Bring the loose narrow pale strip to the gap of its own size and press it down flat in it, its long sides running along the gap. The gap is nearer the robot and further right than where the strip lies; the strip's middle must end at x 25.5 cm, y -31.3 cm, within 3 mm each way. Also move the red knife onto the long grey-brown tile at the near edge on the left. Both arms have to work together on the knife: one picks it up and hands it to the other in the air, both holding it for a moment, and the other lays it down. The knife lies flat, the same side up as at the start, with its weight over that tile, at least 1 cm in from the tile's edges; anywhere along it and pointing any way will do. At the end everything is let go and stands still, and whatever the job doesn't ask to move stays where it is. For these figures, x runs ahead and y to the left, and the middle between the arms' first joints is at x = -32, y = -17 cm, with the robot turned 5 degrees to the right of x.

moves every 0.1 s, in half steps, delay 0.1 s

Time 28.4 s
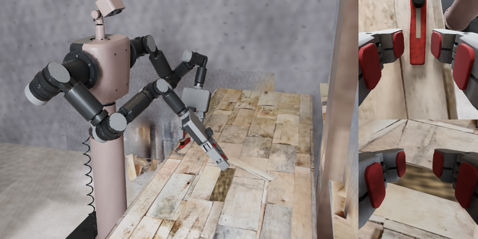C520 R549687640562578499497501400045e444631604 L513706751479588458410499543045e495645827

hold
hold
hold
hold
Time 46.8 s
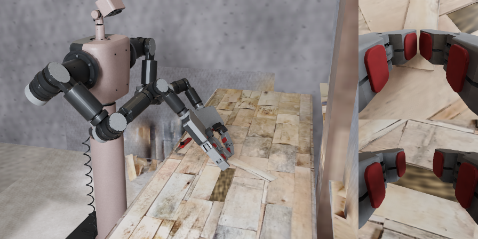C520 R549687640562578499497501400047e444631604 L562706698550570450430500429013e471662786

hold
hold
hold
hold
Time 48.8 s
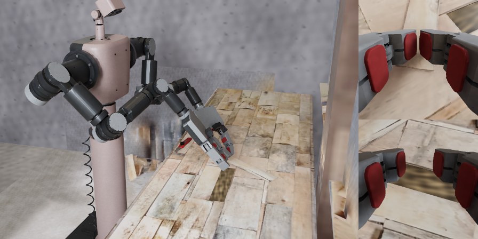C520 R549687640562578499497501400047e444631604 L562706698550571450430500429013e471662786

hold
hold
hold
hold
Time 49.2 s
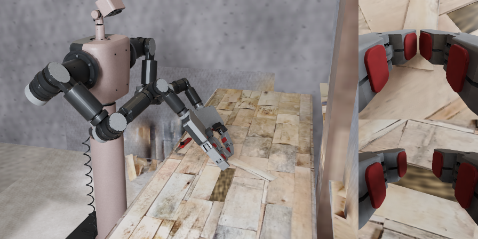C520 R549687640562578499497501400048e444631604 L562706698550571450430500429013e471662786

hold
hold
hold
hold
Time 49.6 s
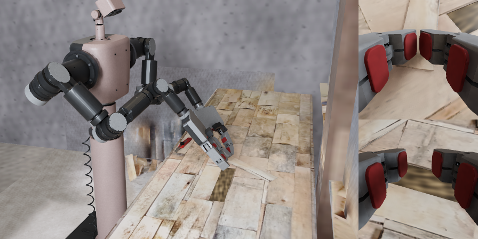C520 R549687640562578499497501400047e444631604 L562706698550571450430500429013e471662786

hold
hold
hold
hold
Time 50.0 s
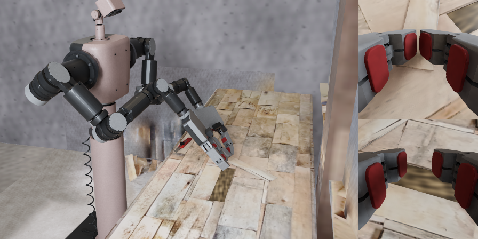C520 R549687640562578499497501400043e444631604 L562706698550571450430500429013e471662786

hold
hold
hold
hold
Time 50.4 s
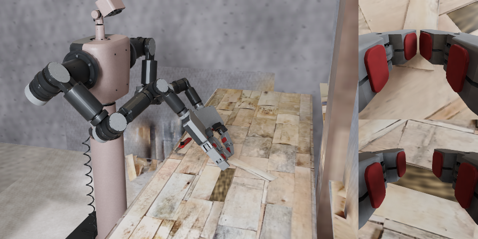C520 R549687640562578499497501400044e444631604 L562706698550571450430500429013e471662786

hold
hold
hold
hold
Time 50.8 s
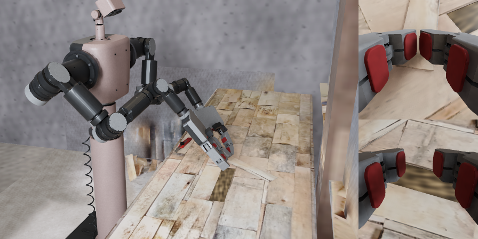C520 R549687640562578499497501400046e444631604 L562706698550571450430500429013e471662786

hold
hold
hold
hold
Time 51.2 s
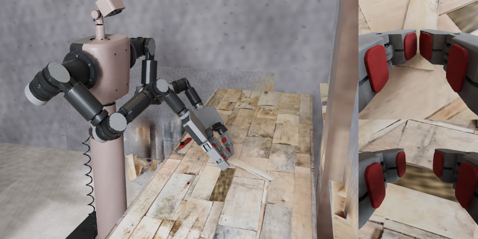C520 R549687640562578499497501400047e444631604 L562706698550571450430500429013e470662786

L493500498
L485500495
L474502488
L464502481
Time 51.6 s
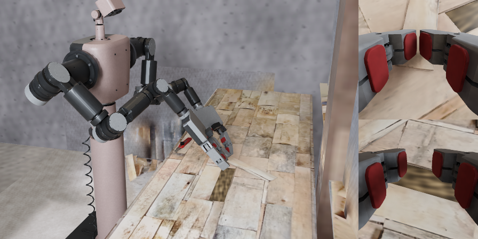C520 R549687640562578499497501400047e444631604 L559706697551571450430500429013e469662785

L458502479
L457502479e490504501
L457502479e492504503
L458502479
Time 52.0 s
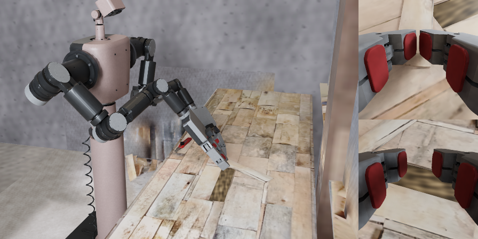C520 R549687640562578499497501400044e444631604 L551706693551571450430500429013e464663784

L456502478
L456502478
L461502480
L464502483
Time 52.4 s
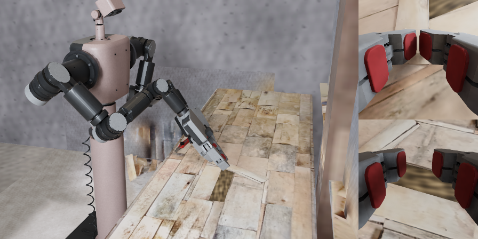C520 R549687640562578499497501400043e444631604 L542706688551571450430500429013e460664782

L474502488
L482502492
L492502496
hold
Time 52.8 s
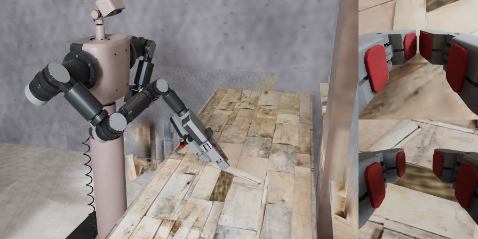C520 R549687640562578499497501400045e444631604 L538706686550571450430500429013e457664781

hold
hold
hold
hold
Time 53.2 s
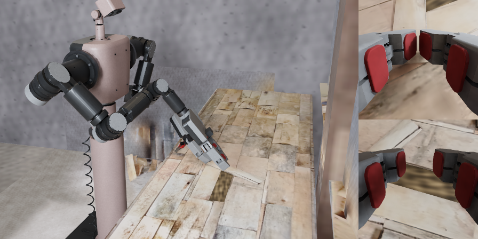C520 R549687640562578499497501400047e444631604 L538706686550571450430500429013e457664781

hold
hold
hold
hold
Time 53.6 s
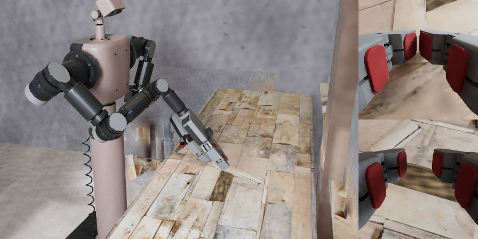C520 R549687640562578499497501400048e444631604 L538706686550571450430500429013e457664781

hold
hold
hold
hold
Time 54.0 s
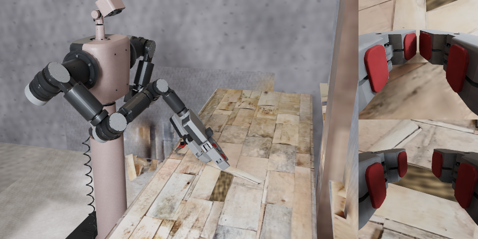C520 R549687640562578499497501400045e444631604 L538706686550571450430500429013e457664781

hold
hold
hold
hold
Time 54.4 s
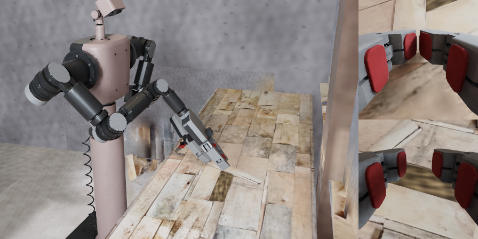C520 R549687640562578499497501400043e444631604 L538706686550571450430500429013e457664781

hold
hold
hold
hold
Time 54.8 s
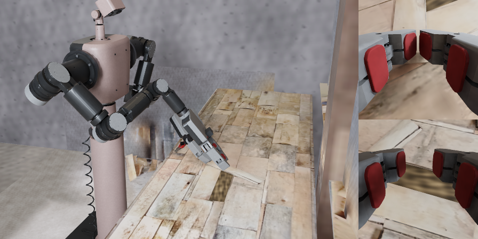C520 R549687640562578499497501400045e444631604 L538706686550571450430500429013e457664781

hold
hold
hold
hold
